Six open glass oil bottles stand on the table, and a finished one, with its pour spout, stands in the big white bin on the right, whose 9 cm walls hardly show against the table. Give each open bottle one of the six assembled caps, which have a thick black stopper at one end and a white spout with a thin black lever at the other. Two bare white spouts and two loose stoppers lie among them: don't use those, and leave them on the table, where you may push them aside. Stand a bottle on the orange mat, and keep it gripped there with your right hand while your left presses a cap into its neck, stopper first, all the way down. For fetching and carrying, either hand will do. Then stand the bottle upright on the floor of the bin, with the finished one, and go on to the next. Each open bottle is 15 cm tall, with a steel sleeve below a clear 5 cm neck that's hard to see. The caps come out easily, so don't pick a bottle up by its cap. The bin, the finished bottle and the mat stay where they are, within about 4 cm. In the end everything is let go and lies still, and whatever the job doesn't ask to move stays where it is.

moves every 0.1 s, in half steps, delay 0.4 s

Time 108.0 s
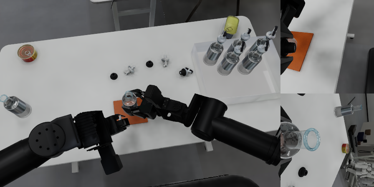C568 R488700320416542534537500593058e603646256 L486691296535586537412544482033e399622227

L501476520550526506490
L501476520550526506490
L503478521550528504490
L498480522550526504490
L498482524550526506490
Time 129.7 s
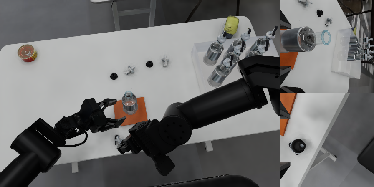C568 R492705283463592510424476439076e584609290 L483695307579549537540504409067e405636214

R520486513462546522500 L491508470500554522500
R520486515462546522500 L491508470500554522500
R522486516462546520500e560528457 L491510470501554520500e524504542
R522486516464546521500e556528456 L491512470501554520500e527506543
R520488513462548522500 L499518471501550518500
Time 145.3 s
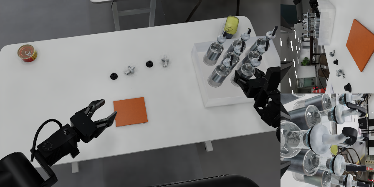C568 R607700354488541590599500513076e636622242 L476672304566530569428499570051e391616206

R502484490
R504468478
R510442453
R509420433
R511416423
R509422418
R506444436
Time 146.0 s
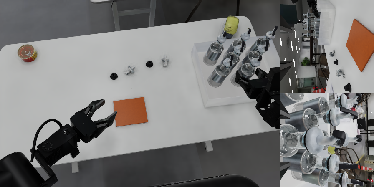C568 R607693350488541591599500512076e640615240 L476672304566530569428499570051e391616206

R505462456
R502484478
R502498490
R501502496
hold
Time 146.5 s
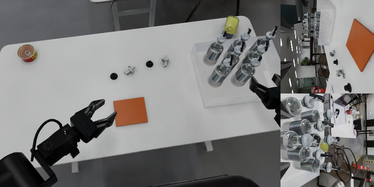C568 R609676335488541591599500513076e647595235 L476672304566530569428499570051e391616206

hold
hold
hold
hold
hold
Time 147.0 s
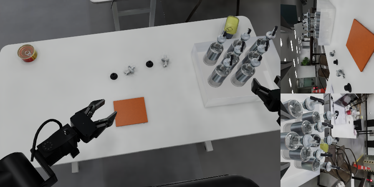C568 R609675333488541590599500513076e647592234 L476672304566530569428499570051e391616206

hold
hold
hold
hold
hold
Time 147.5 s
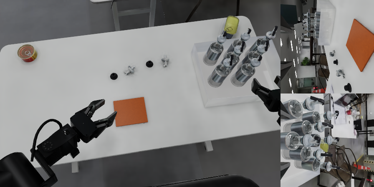C568 R610675333488541590599500513076e647592234 L476672304566530569428499570051e391616206

hold
hold
hold
hold
hold
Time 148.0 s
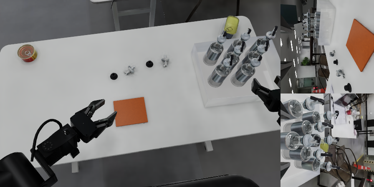C568 R610675333488541590599500513076e647592234 L476672304566530569428499570051e391616206

done
